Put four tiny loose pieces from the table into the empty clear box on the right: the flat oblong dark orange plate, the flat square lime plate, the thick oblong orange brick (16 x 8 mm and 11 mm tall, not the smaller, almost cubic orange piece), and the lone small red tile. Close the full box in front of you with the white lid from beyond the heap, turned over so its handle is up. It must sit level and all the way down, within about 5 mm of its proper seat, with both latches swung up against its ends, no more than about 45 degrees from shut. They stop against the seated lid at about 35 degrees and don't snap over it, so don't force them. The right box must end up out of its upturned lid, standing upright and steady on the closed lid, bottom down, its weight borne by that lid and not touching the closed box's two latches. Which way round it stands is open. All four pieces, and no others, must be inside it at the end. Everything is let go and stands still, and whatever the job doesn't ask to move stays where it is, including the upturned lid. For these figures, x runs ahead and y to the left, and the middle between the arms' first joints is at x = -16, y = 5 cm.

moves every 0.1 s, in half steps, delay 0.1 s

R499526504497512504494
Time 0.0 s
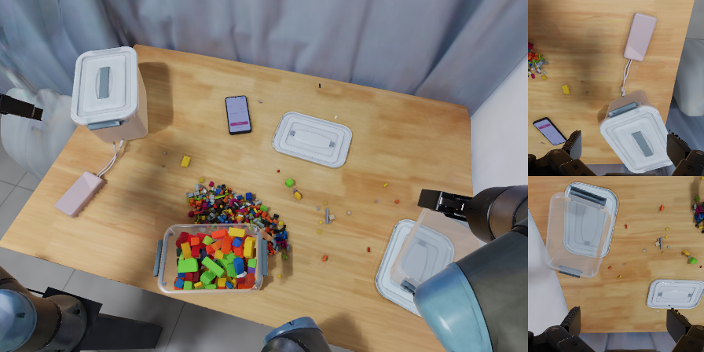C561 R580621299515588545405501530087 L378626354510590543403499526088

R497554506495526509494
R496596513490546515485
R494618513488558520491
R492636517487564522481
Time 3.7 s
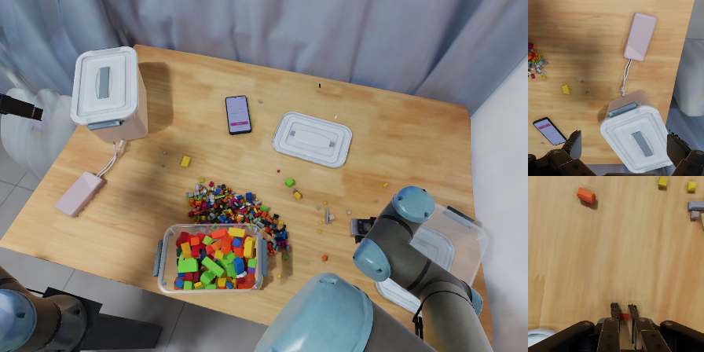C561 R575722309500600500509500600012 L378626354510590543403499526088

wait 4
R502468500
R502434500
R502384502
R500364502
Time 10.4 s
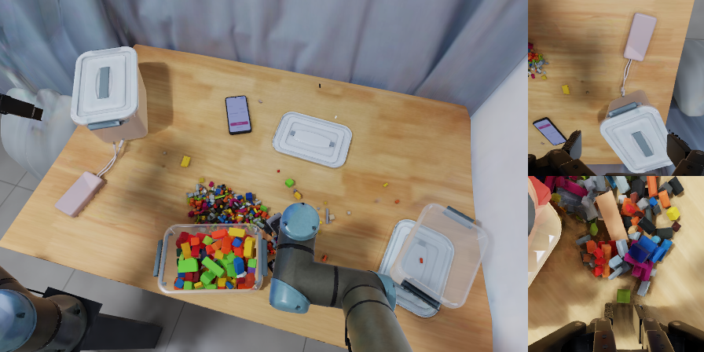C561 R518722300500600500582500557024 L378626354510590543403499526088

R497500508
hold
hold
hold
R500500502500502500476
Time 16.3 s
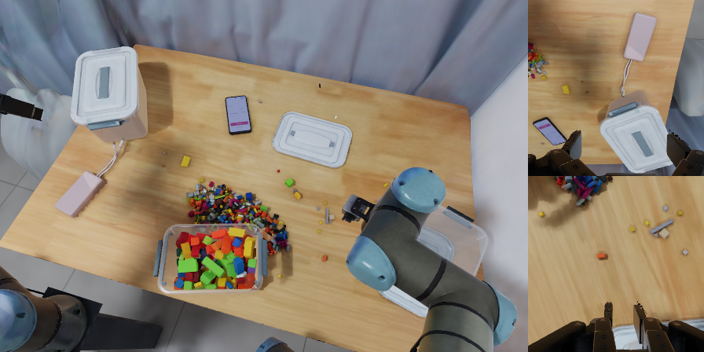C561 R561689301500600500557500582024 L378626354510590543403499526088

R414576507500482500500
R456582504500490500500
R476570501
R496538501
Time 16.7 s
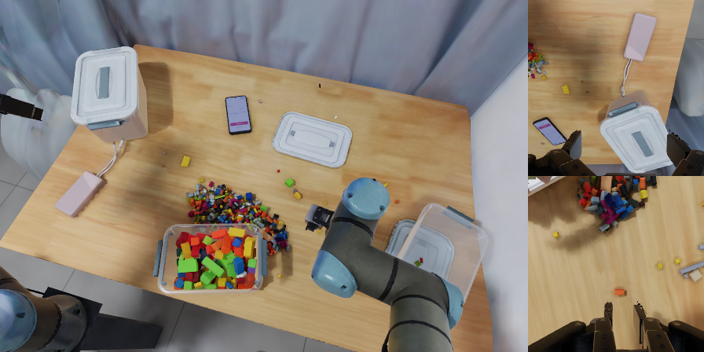C561 R544702302500600500546500589024 L378626354510590543403499526088

R498518498
hold
hold
R500524500
R500550500
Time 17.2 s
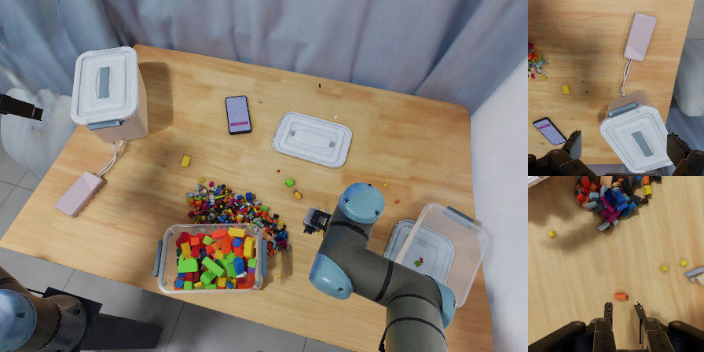C561 R544706302500600500545500589024 L378626354510590543403499526088

R500570500
R500570500
R500552500
R500536500
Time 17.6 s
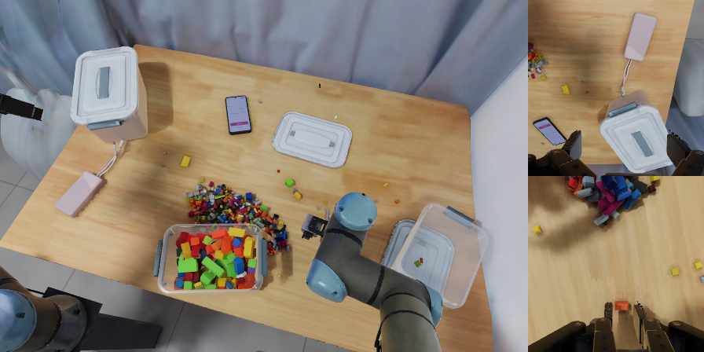C561 R544717302500600500545500589024 L378626354510590543403499526088

R500520500
R500518500
R500512500
R500506500
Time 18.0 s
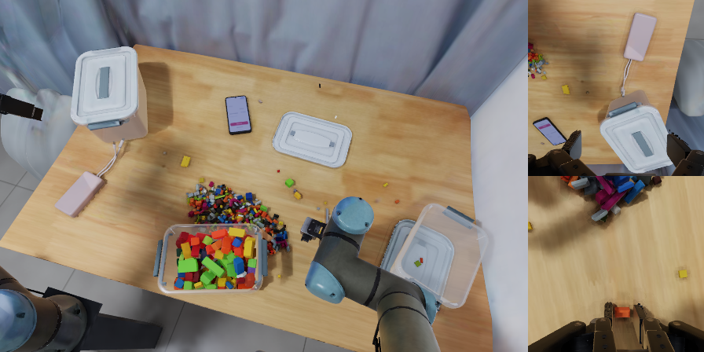C561 R544721302500600500545500589024 L378626354510590543403499526088

hold
hold
hold
R500500500500502500476
R500500500500502500476
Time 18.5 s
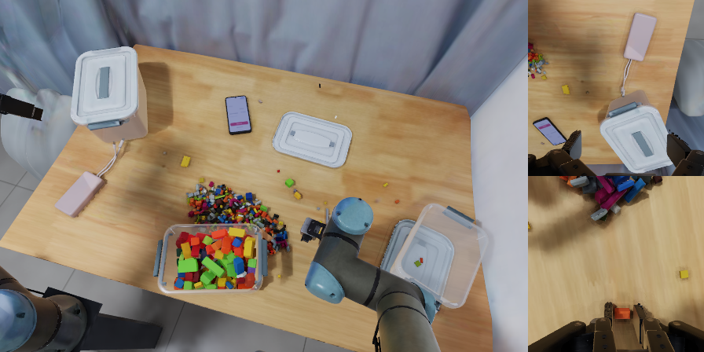C561 R544721303500600500545500589024 L378626354510590543403499526088

R500500500500502500476
R500500500500500500485
R500500500500500500485
R500500500500500500485
R502474500
R504446499
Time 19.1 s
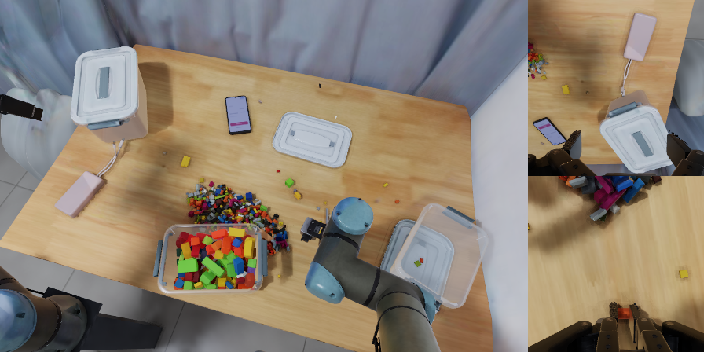C561 R544721302500600500546500589015 L378626354510590543403499526088

R531410502
R553396501
R589400501
R607414498
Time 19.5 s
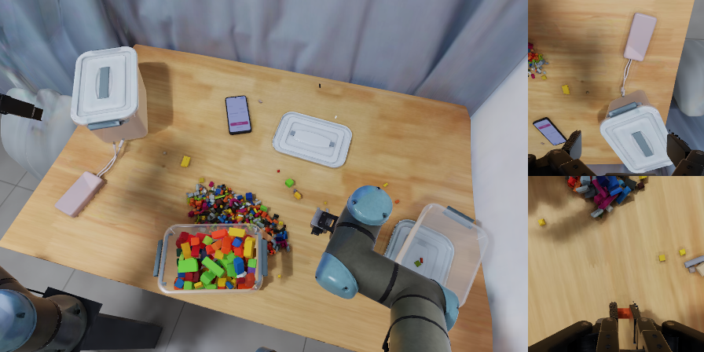C561 R550706302500600500546500589015 L378626354510590543403499526088

R623428498
R625430500
R625432500
R625432498
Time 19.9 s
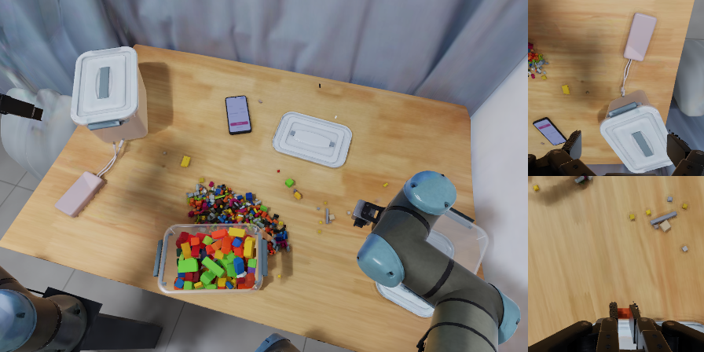C561 R568694302500600500546500589015 L378626354510590543403499526088

R627434498
R627436498
R629460499
R629482497
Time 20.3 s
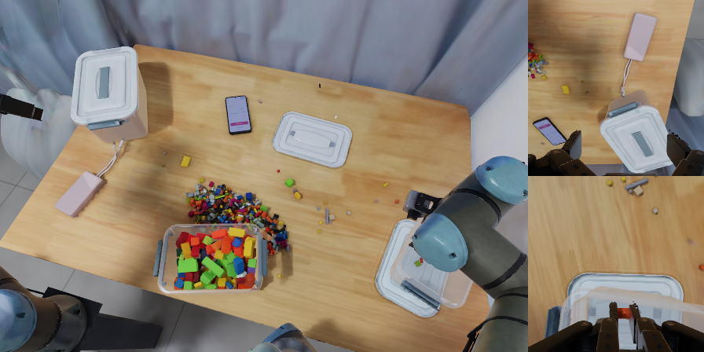C561 R594681302500600500546500589015 L378626354510590543403499526088

R605532498
R580564498
R542598499
R526606499
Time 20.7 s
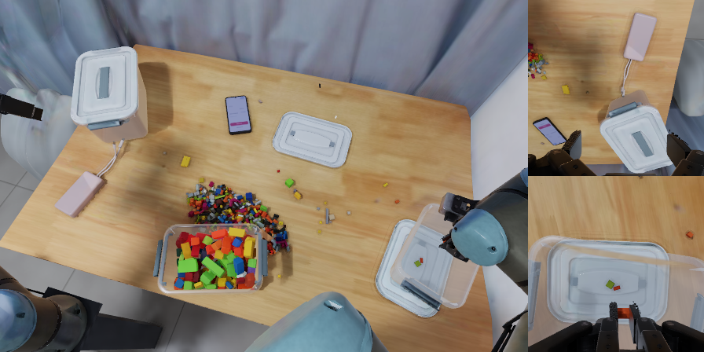C561 R611687302500600500546500589015 L378626354510590543403499526088

R508612499
R504612499
R500596498
R500578500
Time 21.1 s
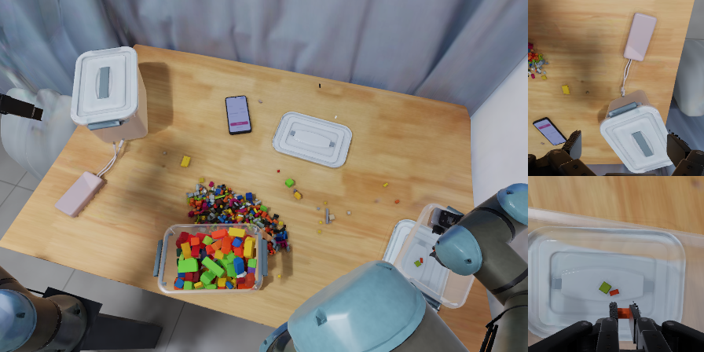C561 R613704302500600500546500589015 L378626354510590543403499526088

R500540500
R500518500
hold
hold
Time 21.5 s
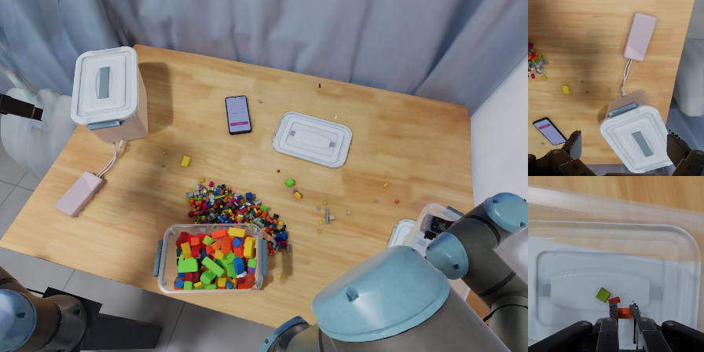C561 R613714302500600500546500589015 L378626354510590543403499526088

R500498500500500500514
R500498500500500500512
R500468500500500500512
R500438500500500500505
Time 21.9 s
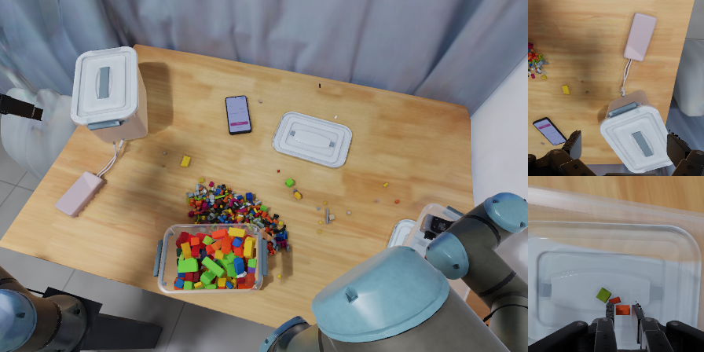C561 R613713301500600500546500589024 L378626354510590543403499526088

R497390504
R489368509500498500500
R460366531500492498500
R432384549500486498500
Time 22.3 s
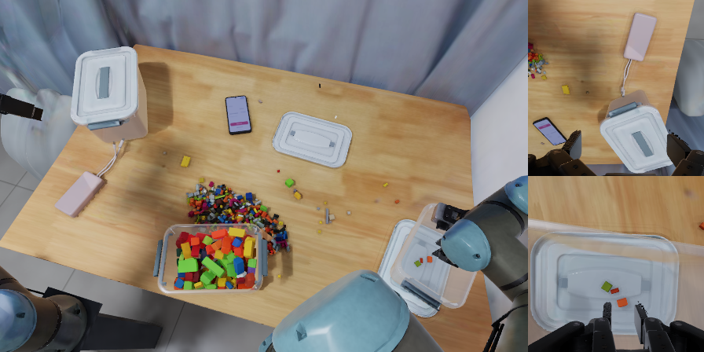C561 R612695302500600500545500589026 L378626354510590543403499526088

R400434571500482500500
R390470581502480500500
R378512588500480500500
R378524588500480500500
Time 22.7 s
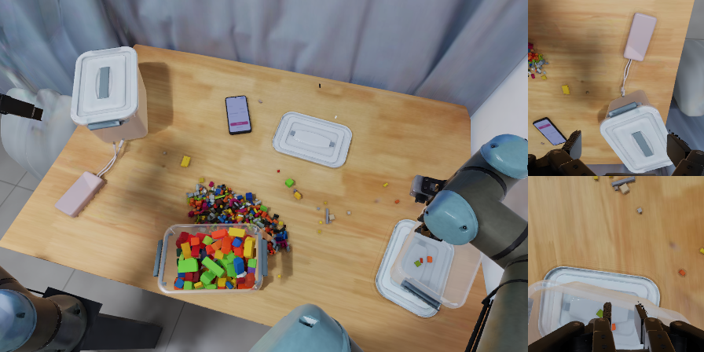C561 R594684315500600500535500594026 L378626354510590543403499526088

R380534588500480500500
R382534586502478500500
R380534588502478500500
R378534586500480500500
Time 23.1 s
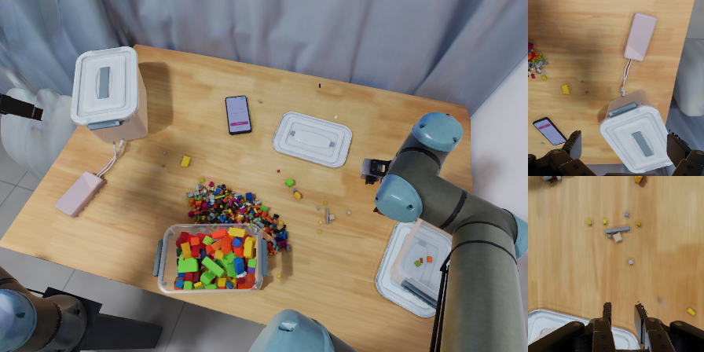C561 R576688328500600500525500597026 L378626354510590543403499526088

R378534588500480500495
R380534586500480500495
R380534588500478500495
R380534588500478500500
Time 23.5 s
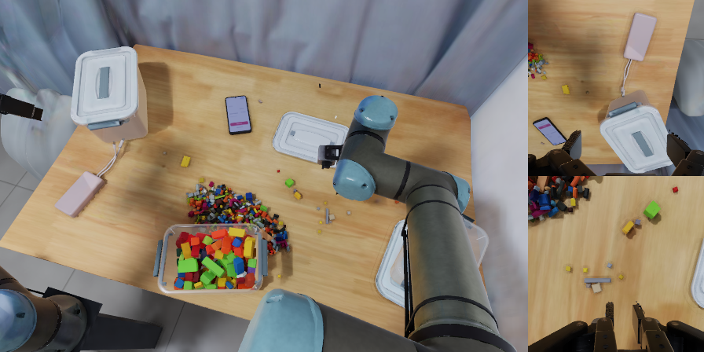C561 R554695344500600500512500599022 L378626354510590543403499526088

R378534588500478500500
R380534586500480500500
R380534584500480500500
R384534584500480500500
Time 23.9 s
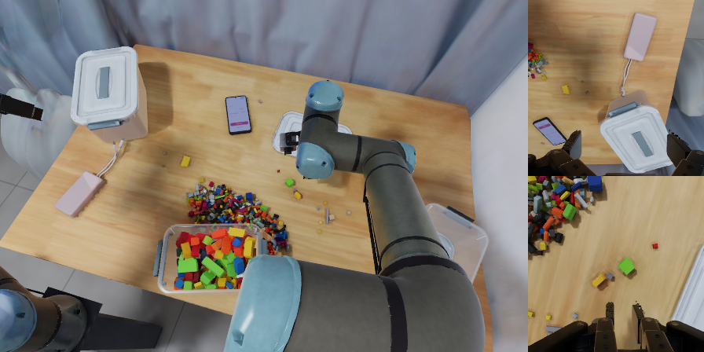C561 R532701359500600500499500600021 L378626354510590543403499526088

R406528567500484500500
R428522552500488500500
R463512525
R483504512
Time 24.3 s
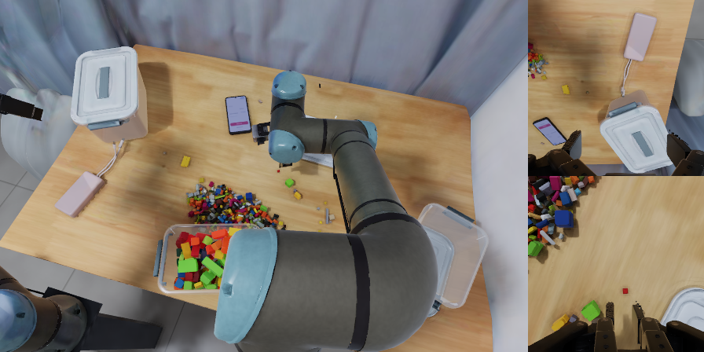C561 R514706373500600500488500599021 L378626354510590543403499526088

hold
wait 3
R500526500500494500500
R500552500500490500500
R500574500500486500500
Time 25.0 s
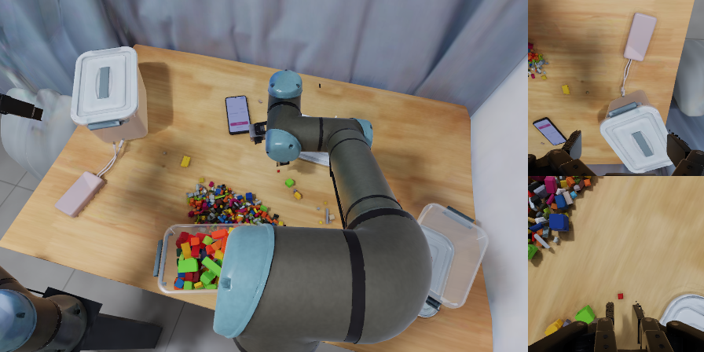C561 R513708373500600500485500599021 L378626354510590543403499526088

R500574500500486500500
R500554500500490500500
R500536498
R500520498
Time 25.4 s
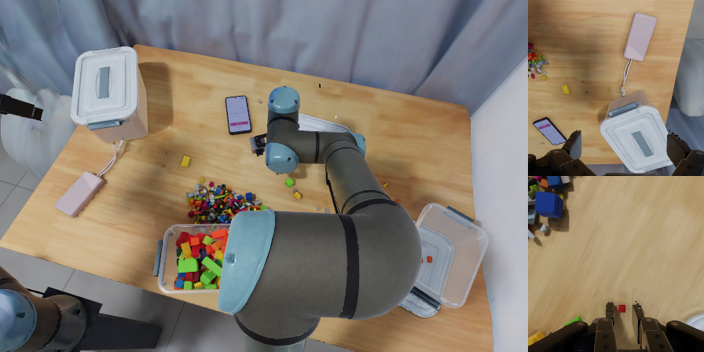C561 R513719374500600500478500598021 L378626354510590543403499526088

R500522498
R500514500
R500508500
hold
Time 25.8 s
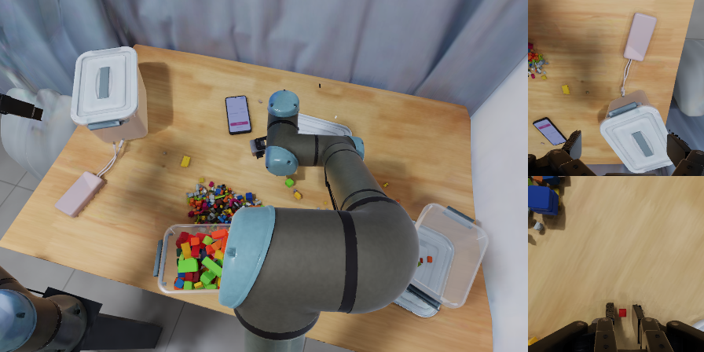C561 R513722374500600500478500598021 L378626354510590543403499526088

hold
R500500498500498500478
R500498498500498500478
R500498498500500500479
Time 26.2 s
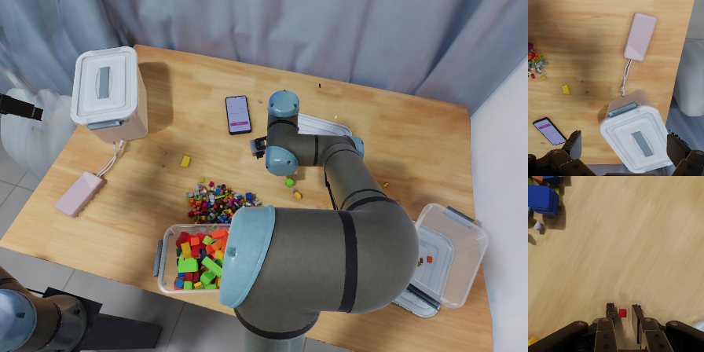C561 R513722373500600500478500597013 L378626354510590543403499526088

R500498500500500500494
R500498500500500500493
R500498500500500500493
hold
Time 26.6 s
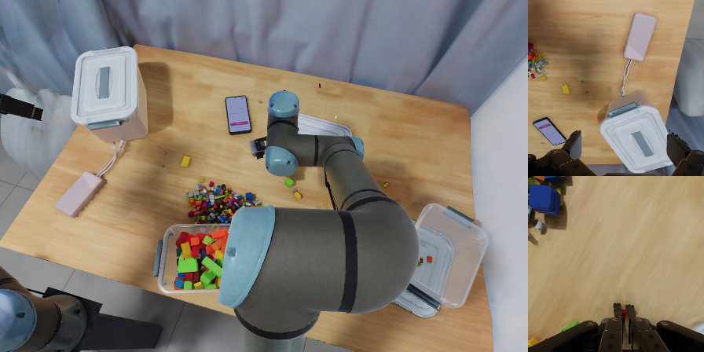C561 R513722373500600500477500597006 L378626354510590543403499526088

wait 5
R502470500
R504442497
R528414480500504500493
R552406463
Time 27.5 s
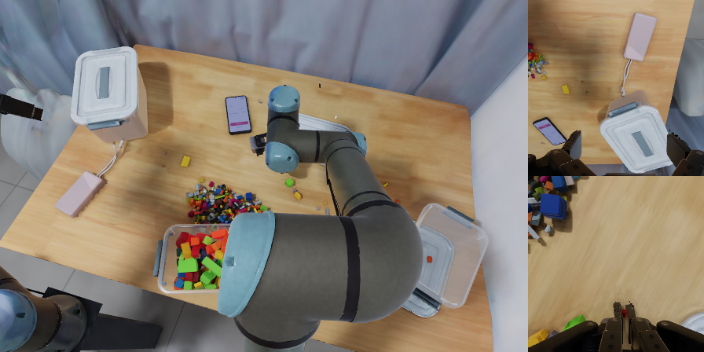C561 R513718373500600500478500597006 L378626354510590543403499526088

R586422436500510500493
R601444424500512500493
R614464413500514500493
R614464415500512500493
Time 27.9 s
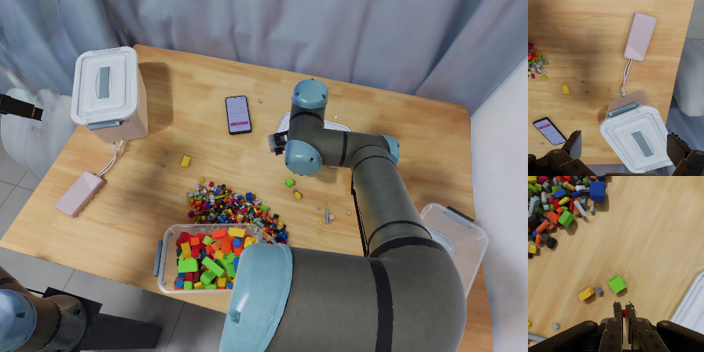C561 R525704364500600500483500599006 L378626354510590543403499526088

R616468412500512500493
R616468414500514500493
R616468412500514500493
R614466413500514500493
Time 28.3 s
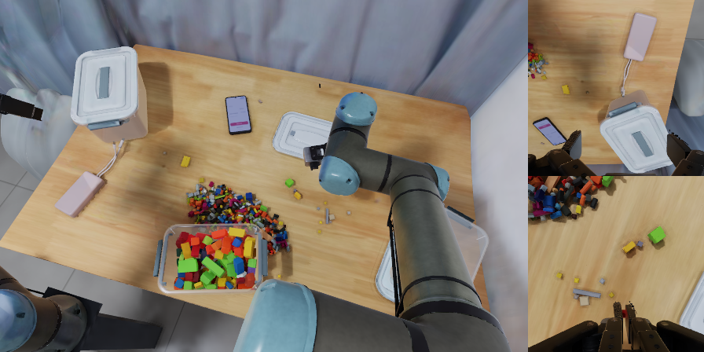C561 R549697347500600500492500600006 L378626354510590543403499526088

R614468413500512500493
R614468413500512500493
R616468412498512500493
R614468413498514500493
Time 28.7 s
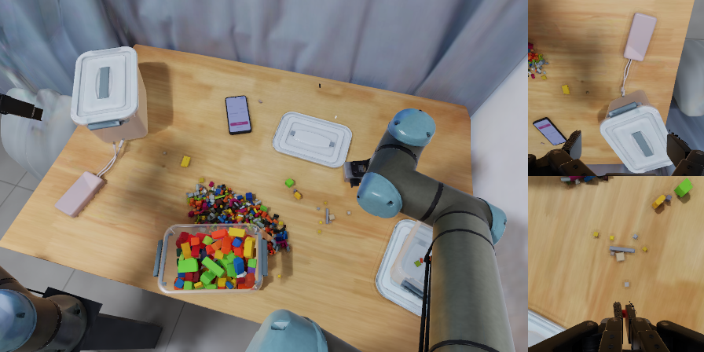C561 R569690331500600500500500600006 L378626354510590543403499526088

R614468413500514500493
R614468413500514500493
R616476412500512500493
R616484412500512500493
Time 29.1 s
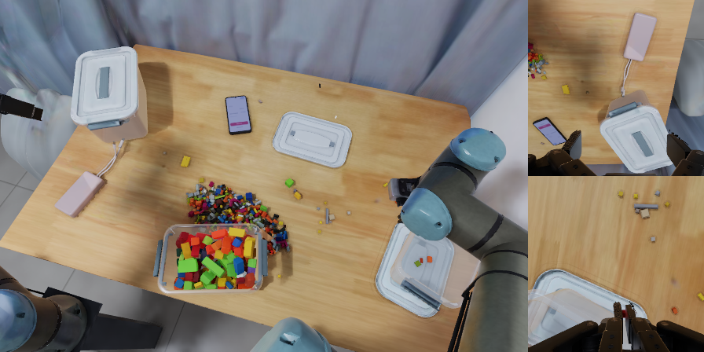C561 R590684315500600500509500600006 L378626354510590543403499526088

R606516420500512500493
R593544425500512500493
R566582449500508500493
R548598464
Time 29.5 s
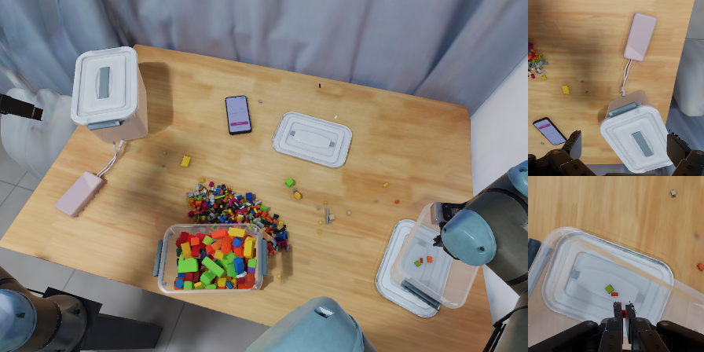C561 R608688302501600500516500599006 L378626354510590543403499526088

R522614483498502502493
R511616489
R501600496
R501582496
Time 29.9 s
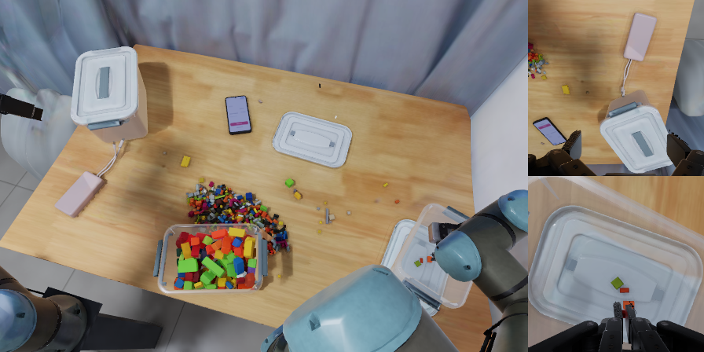C561 R613707298500600500518500598006 L378626354510590543403499526088

R500544498
R500522498
hold
hold
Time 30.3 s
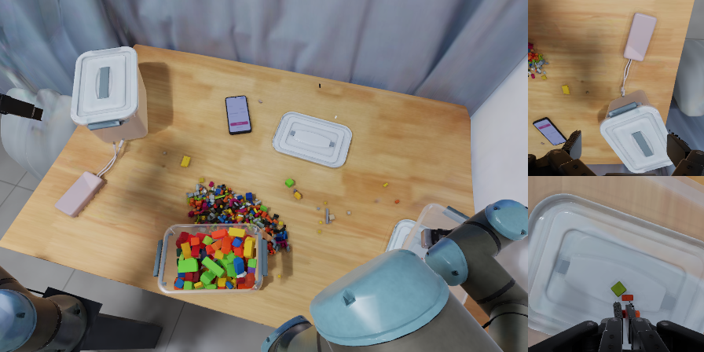C561 R613714298500600500518500598006 L378626354510590543403499526088

R500500498500500500514
R500500498500500500512
R500472498500500500512 L514512486496498501495
R498444498 L531524472494496501495
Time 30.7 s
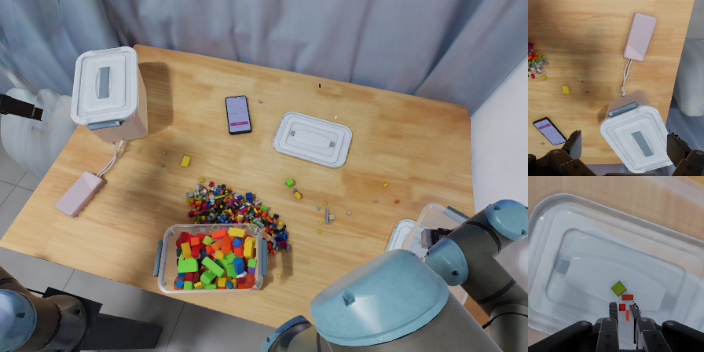C561 R613714298500600500518500598017 L378626354510590543403499526088

R498398500 L550542453490494501487
R496376501500498500500 L556548448490494501492
R464374501500484500500 L565554439486492502484
R429390499500468500500 L568556437486492502491
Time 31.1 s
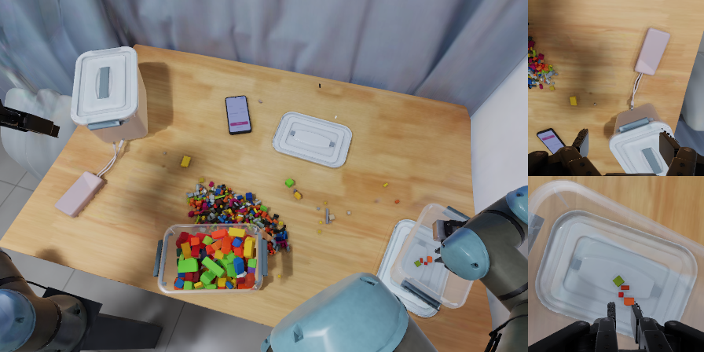C561 R612696298500600500517500599018 L386633346508592538403499522075

R387434499500452500500 L572558434484490502483
R371466499502444498500 L570560434486492502490
R357496499500438500494 L570558434486490502482
R356498497500438500494 L572560432486492502490
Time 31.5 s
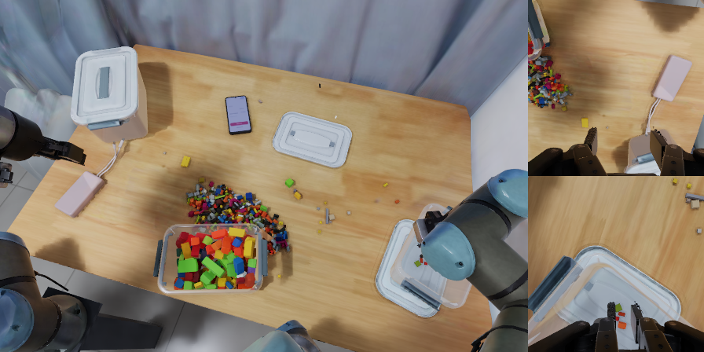C561 R593685298500600500488500599018 L399643335505596529401500517057

R356500497498438500493 L572560432484490502482
R356502497500438500500 L572562432484492502491
R357502499500438500500 L572560434484490502482
R354500497500438500500 L572560434486492500491
